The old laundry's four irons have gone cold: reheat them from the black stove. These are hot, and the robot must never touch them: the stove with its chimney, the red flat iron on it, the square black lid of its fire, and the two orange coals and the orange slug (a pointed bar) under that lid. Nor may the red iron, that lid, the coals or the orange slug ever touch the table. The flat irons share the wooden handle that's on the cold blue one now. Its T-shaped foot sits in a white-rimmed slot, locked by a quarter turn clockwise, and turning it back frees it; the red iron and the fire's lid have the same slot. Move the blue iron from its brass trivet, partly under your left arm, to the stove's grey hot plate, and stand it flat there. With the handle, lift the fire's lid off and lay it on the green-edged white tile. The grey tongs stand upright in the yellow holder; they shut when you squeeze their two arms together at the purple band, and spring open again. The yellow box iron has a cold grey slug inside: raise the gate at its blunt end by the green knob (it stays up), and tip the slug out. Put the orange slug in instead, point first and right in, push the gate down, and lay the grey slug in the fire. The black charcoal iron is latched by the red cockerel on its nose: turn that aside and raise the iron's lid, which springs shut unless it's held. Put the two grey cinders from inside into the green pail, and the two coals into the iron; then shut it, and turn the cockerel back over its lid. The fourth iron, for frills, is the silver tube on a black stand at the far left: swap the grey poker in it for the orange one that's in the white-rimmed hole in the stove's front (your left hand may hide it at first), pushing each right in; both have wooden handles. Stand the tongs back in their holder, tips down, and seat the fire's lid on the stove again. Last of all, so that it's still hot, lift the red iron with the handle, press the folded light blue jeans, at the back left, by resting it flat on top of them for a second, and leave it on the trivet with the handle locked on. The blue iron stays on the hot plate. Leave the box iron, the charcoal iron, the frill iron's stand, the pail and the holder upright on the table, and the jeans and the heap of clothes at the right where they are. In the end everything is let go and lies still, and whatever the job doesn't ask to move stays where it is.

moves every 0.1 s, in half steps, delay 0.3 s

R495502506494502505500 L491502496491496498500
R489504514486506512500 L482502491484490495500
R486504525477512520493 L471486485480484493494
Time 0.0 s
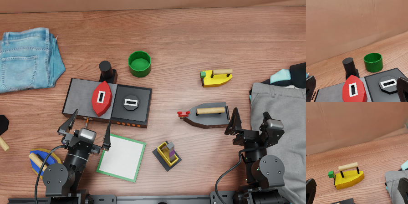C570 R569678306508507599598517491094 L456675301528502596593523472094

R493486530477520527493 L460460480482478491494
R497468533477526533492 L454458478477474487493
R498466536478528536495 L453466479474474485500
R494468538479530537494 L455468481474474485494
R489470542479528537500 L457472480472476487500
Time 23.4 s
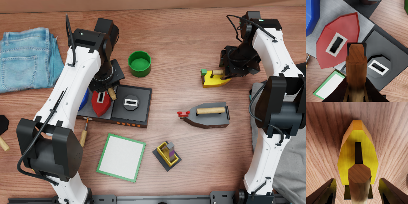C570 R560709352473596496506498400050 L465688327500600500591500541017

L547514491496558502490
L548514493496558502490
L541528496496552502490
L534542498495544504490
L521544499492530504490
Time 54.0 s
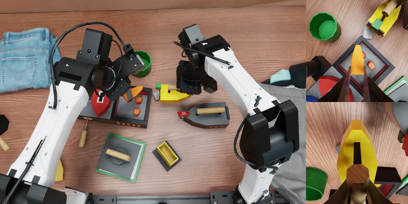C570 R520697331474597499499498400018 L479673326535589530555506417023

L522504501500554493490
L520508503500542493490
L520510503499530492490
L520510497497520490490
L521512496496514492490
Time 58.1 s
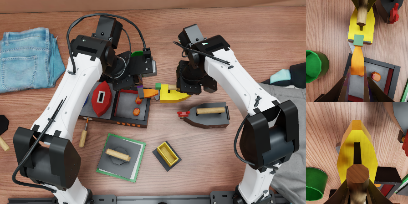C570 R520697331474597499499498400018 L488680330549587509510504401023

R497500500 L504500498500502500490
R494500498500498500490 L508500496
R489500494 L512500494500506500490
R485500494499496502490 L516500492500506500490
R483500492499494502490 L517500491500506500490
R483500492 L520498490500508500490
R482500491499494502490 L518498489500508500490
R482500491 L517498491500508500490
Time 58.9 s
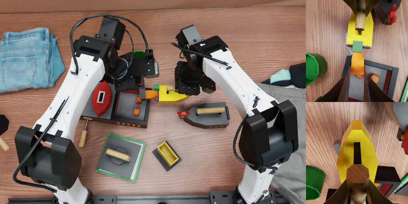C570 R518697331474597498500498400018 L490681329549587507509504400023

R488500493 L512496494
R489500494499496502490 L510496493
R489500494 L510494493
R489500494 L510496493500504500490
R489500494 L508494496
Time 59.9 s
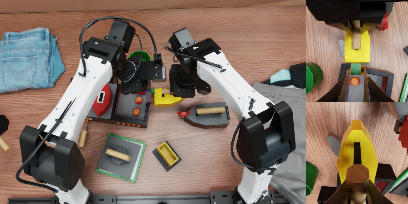C570 R515697328475597497505499400018 L495681327549587504503503400023

R496504499
R494502501
R494502501
R494502501
R494502501
R494502501
R494502501
R496502499
R496502499
R496502499
R496502499
R496502499
R496502499
R496502499 L499500502500500500514
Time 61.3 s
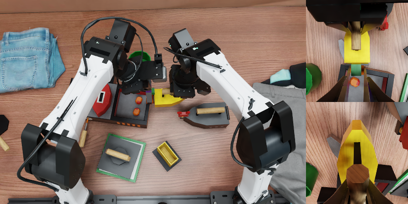C570 R515698328475597498505499400018 L495682327549587504503502400023

hold
L499498502500500500496
R506504502 L497492500501500498490
R509504502 L499492502503500500495
R508504503 L498492503
R506504502 L498492503
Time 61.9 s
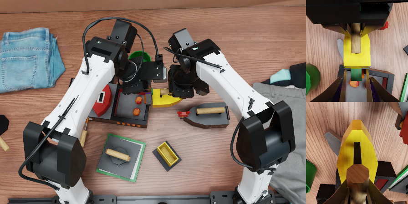C570 R513697328472596496505498400018 L495683327548588502502501400028

R506504502 L498492503
R506500502 L498492503
R504500501 L498494503
L485478504
L473462502503498500500
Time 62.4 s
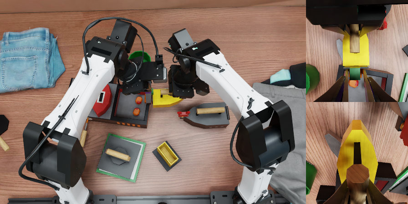C570 R514698328473596497505498400018 L495683327548588502502501400026

R512500501499500514490 L467448500
R519498505500500530490 L462444504
R516498499498498529490 L472458504
R522488501499496537490 L486474502
R518480506502492544490 L492486497
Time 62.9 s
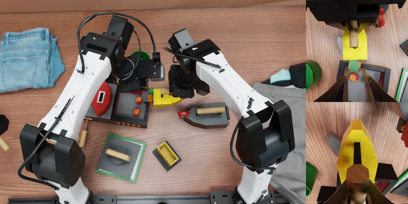C570 R514700329470595497504498400018 L492677327547588502502501400026

R512476504503492540490 L495488496
R508474506504492541490 L495488496
R500476503505490544490 L495490496
R500478503503490545490 L497490498
R498480499502492537490 L500490497
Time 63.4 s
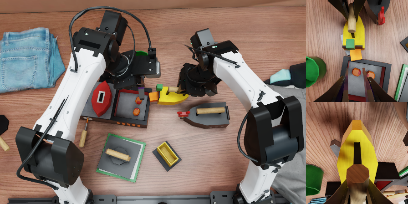C570 R520702332455589495502495400018 L490675327547588503501503400026

R496484499502492534490 L502492497
R494488498501492536490 L502494497
R499492502498492539490
R502496504497492540490
R497496500497492533490
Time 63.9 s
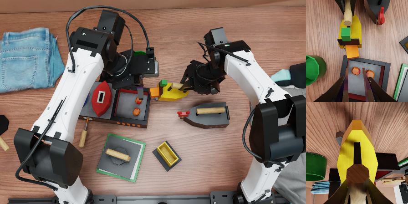C570 R522699334440580495505498400018 L490674327548588503502503400026

R491488498501494526490
R487480498504494521490
R488478496503496520490
R490480497502496517490
R491482496502498517490
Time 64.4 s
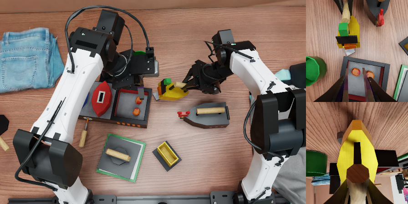C570 R523701335432573492507496400018 L490674327549587503502503400026

R494484498502498514490
R495488496500500510490
R495492496500500507490
R496496495
R500498497
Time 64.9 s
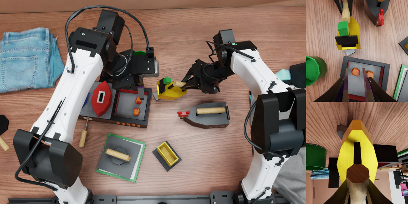C570 R522699335428569492509498400018 L490674327549587503502503400026

hold
hold
hold
hold
hold
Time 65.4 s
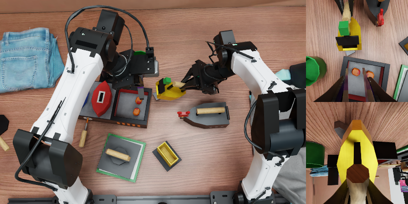C570 R522699334427567492509497400018 L490674327549587503502503400026

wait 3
R523496510502500491490
R547496518502502484490
R570496533505502476490
R581494552512500471490
R577502551510498470490
R579516545506498469490
R583524540503498467490
R580522540503498467490
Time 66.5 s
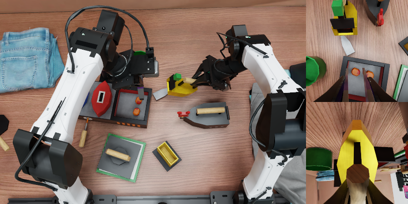C570 R532696337433574494505497400018 L490674327549587503502502400026

R585522544504498465490 L520500513498486496500
R587524544503496462490 L542498524495474494500
R579524538501498466490 L547498523493470492500
R571542536500496460490 L562498527489462492500
R559554535499496454490 L570500533488458489500
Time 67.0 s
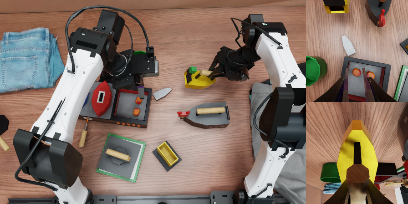C570 R547696344445583497504499400018 L490674329549587505505503400026

R542552527497496460490 L556506525488464493500
R536552522497498465490 L547520523486466495500
R527548523499498469490 L544530528488466496500
R521544521499498474490 L537536523487472498500
R515540514496498479490 L526552509484480501500
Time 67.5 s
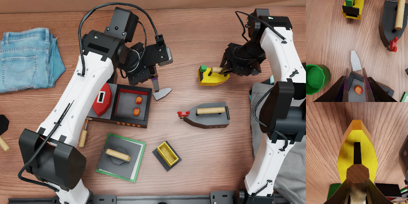C570 R558701349462593497504499400018 L501671334554583516527501404026

R511534508495500484490 L515556506488488503500
R508534506495500484490 L512554504491492506500
R507532508495500486490 L513546502494496505500
R506534502494500488490 L515544504495496504500
R507536500492500487490 L513542502495498504500
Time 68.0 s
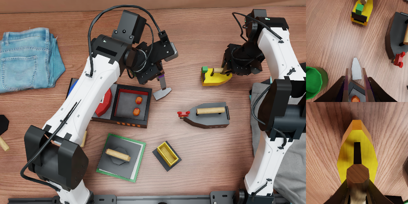C570 R560704351468595499505501400018 L504675337554582520538498407026

R507538498492500487490 L513542502495498504500
R506540495490500487490 L513538502495498504500
R506538495490500487490 L513534500495498504500
R505538494490500487490 L513528500495498504500
R506536495490500487490 L514524501496500505500
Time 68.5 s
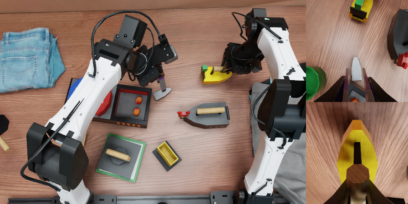C570 R560705352468595501505503400018 L504679337554582520539497408026

R505536494490500487490 L513522502
R506530495493500490490 L513522502
R507516498496502492490 L513522502
R507504500 L510518503
R503502500 L505510504
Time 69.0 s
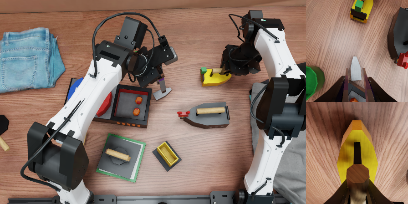C570 R559708352471596498506499400018 L504680337553582520539497408026

L502502504
L502498504
L503496502
L503496502
L502496501
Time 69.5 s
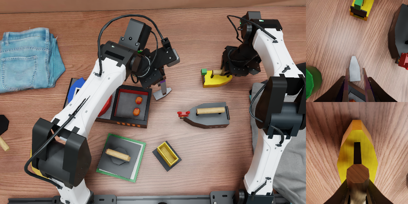C570 R560709352473596497505498400018 L505683337552584518539496408026

L500496503
L500496503
L502496501
L502496501
L500496503
R501500498500500500531 L502496501
R501500498500500500531 L502496501
R501500498500500500523
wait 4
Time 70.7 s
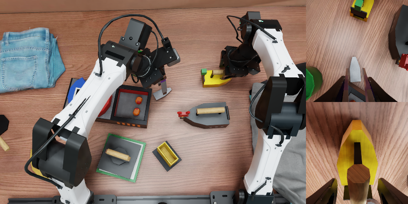C570 R560710352473596497505498400048 L506683337552583519539496408026

R502474501500494493500
R502450504501490486500
R495430514506480479495
R492426524514472475495
R485452516511464476487 L498510503497498500500
R480472510510458477489 L495520506494498501500
R476486509509454479485 L497532508493498502500
R472492507507452480490 L496536509493498502500
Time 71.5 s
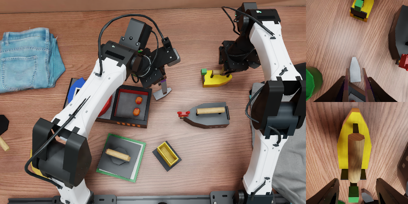C570 R557699351482598495515497401038 L506683337552583519539496408026

R473498509508454483485 L496534509493498502500
R476504509505458486490 L495532506493498502500
R480506510504464488495 L496528505493498502500
R492508511503474492500 L496516505
R494510508503478492493 L496512505
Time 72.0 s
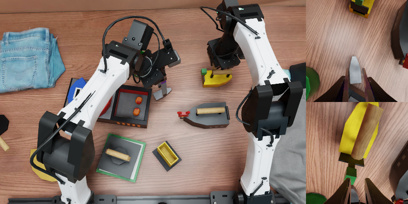C570 R549696350492600495541499409014 L506689338550585515539493408026

R496510509502480494494 L495510506
R491510506500480493500 L496514505
R488512506500480493500 L496518505
R488512509500480493500 L496520502
R488512509500480493500 L496524499493498502500
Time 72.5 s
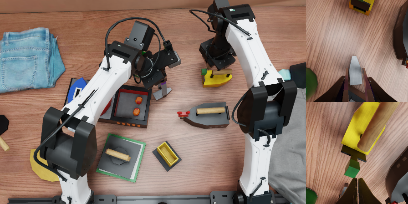C570 R546696350494600496551499414004 L507691339550585515539493408026

R494512511502486494500 L494520498493498502500
R500506513502490494500 L494520498493498502500
R506506512501492496500 L494520495493498502500
R506506512502494497500 L492520494493500502500
R506506512502494497500 L492520494493500502500
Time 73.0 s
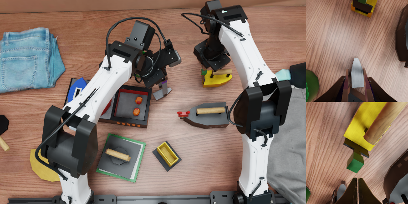C570 R542697350496600495559498419004 L507692340551585515540493408026

R507506510501496496500 L494520495493500502500
R506506509 L494518495495500504500
R504504508 L493518492495500504500
R502500504 L492516494
R502498504 L492516494
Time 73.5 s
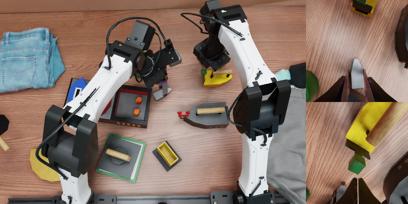C570 R543698350497600496560498420004 L507692340551585515539492408026

L492512497
L496498502
L496492502
L497492500
L497492500
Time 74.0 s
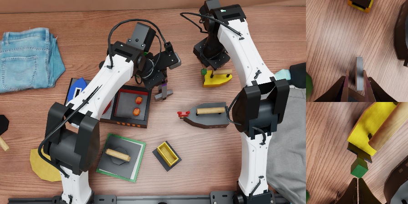C570 R543698352498600497561498421004 L507695339550586511539489409026

L497492500
L497492500
L499492502
L499492502
L499492502
L499492502
L502494501
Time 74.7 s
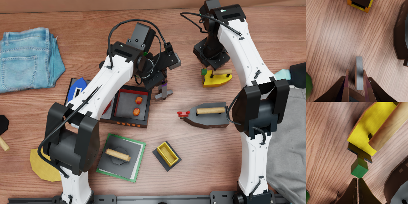C570 R543698352498600497561498421004 L507695339550586511539489409026

L503494502
L503494502
L503494502
L505486496
L507478490
L508470483502504497500
L510462477501504496500
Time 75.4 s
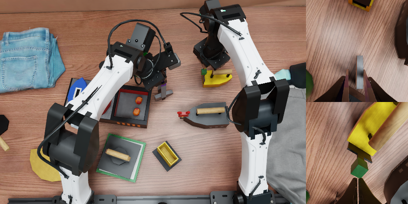C570 R543698352498600496561498421004 L506695339549586512540490409026

L516466472499506494500
L519474472498508496500
L518484476498506496500
L519488479495506496500
L519490479495506496500
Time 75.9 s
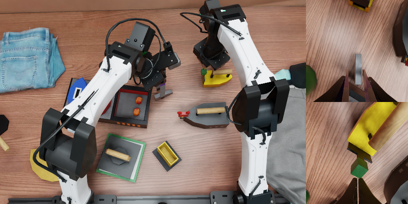C570 R543698352498600496561498421004 L506691337548587514539493408026

L519488482496506495500
L521488483498506496500
L522488481498506496500
L519488482496506495500
L516486485496504495500
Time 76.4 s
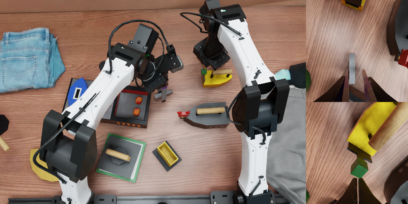C570 R543698352498600496561498421004 L508691334547587512538492408026

L512486487498504493500
L514486488498504493500
L514486488498504493500
L514488488498504493500
L513488490498504493500
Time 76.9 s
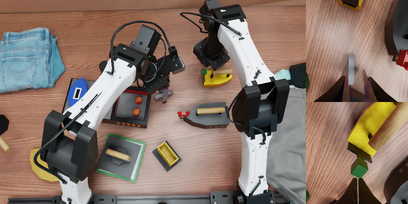C570 R543698352498600496561498421004 L508691334547588511537492407026

L512490491496504495500
L508492493
L507494500
L504494505
L502494507
L501494508
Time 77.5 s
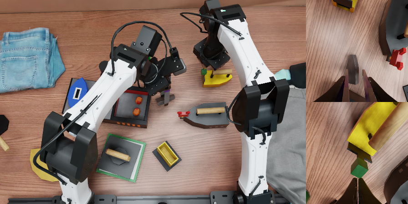C570 R543698352498600496561498421004 L510690331549587508535489407026

L501496506
hold
L499504502
L499504502
L499504502
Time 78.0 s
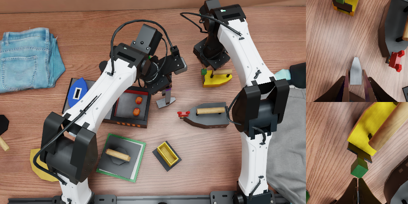C570 R543698352498600496561498421004 L510689332550586509535490407026

L499506502
L499506502
L499506502
L499506502
L499504502
L501510506
L503516510
L505526514500498500500
L508532519
L505536514
L501540508
L500534503
L495532494492498504500
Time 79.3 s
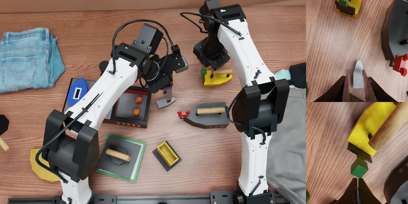C570 R543698352498600496561498421004 L511690334551586510534491407026

L491534486488498506500
L489534482487498508500
L489532482487498508500
L489530482487500508500
L489530482487500508500
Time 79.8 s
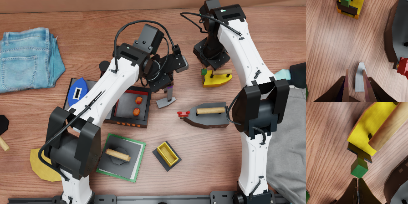C570 R543698352498600496561498421004 L512692335550586510534491407026

L489530484488498506500
L491530488491498506500
L491530488491498506500
L491530488491498506500
L491530488491498506500
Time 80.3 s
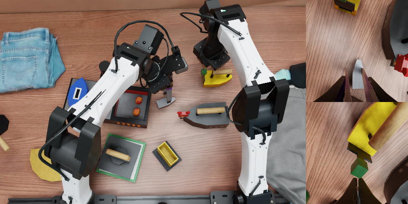C570 R543698352498600496561498421004 L511692334550586508534489407026

L492530487490498507500
L491530488491498506500
L493528490491500506500
L493528490491500506500
L492528491494500505500
L492524494495498506500
L492524494494498505500
L492524494494498505500
L492524494495498506500
L494524495495498506500
L494524495495498506500
L494524495494498505500
L494524495494498505500
L494524495496498505500
L494524495495498506500
L492524494494498505500
L494522495495498506500
L494522495495498506500
L492512494498498503500
L493500492500500503500
L494492491
L494484491503500502500
L503486490504502501500
L511486488506504499500
L520490490508506499500
